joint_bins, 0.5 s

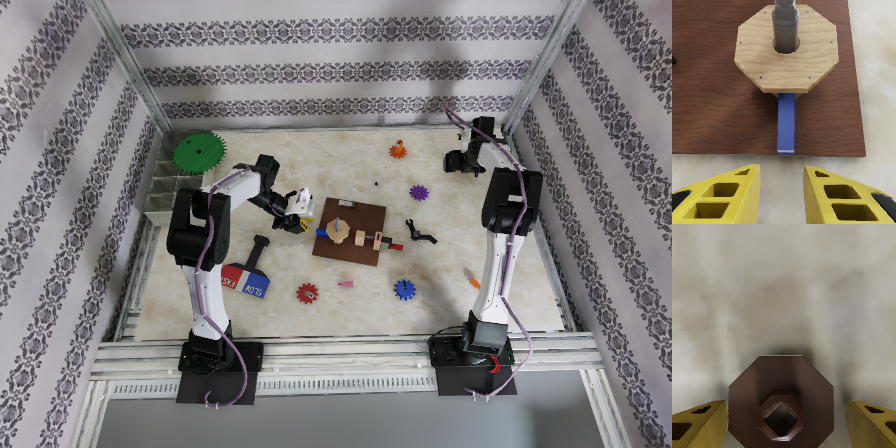R joints -8 139 110 -32 -4 -7, 571 -383 13, 48 0 -88, -2 -100 -1, 59. L joints -11 117 79 -49 46 87, 339 97 65, -13 -70 -70, -98 21 -2, 20. Camera -177 22 957, 50 0 -87, -2 -100 -1

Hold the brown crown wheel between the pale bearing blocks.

128 129 129 127 128 129 162 128 128 128 128 128 128 54
